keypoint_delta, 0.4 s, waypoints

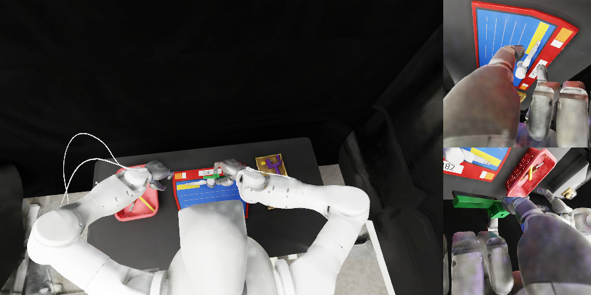R -34 1049 358, -53 85 -5, -2 -7 -100, 15, tips -46 -83 193, -43 -106 194, -26 -77 96, -8 -80 90, 10 -87 79. L -260 1109 352, 2 100 -6, 34 5 94, 32, tips -48 75 194, -46 114 194, -25 79 99, -6 81 93, 14 87 83. Camera 1295, -1 90 43, 100 1 0

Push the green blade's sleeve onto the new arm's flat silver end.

R500499500499499485500502515i500500500 L579457517527499488548491475t500500500i500500500
